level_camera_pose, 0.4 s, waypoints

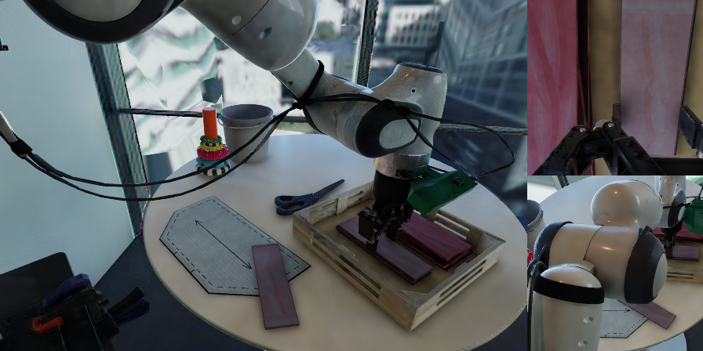R 239 437 521, 0 100 0, -84 0 -54, 55. Camera 463, 0 47 88, 100 1 0
R560609380500600500416500446055

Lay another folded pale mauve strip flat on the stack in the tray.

R559609380499600500416499446038
